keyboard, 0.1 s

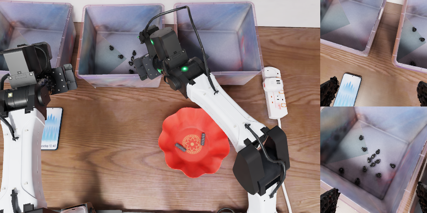R -23 704 429, -39 69 61, 84 1 54, 88. L -295 665 338, -13 77 62, 98 0 21, 89. Camera 914, 1 94 35, 100 -1 0

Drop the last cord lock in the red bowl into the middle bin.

R> d5 r9 s13 i1 L> x1
